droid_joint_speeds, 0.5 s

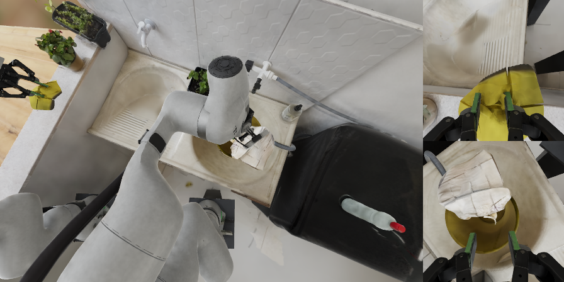R joints -56 -31 42 -139 6 109 121, 375 -418 298, -17 -20 -96, -64 76 -5, 50. L joints -73 -27 78 -114 0 104 106, 504 332 346, -5 -45 -89, -98 20 -4, 37. Camera 232 -336 929, 16 3 -99, 4 -100 -2

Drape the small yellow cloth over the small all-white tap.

[0.00, 0.00, 0.00, 0.00, 0.00, 0.00, 0.00, 0.45, 0.20, 0.02, -0.39, -0.15, -0.09, 0.31, -0.56, 1.00]
